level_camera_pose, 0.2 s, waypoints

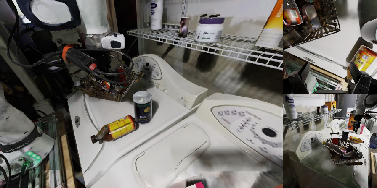R -162 255 407, -12 98 17, 80 19 -57, 85. Camera 440, -3 61 79, 100 4 0
R459564352488598517580519443085

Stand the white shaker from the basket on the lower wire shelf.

R459564361482598510585521452085
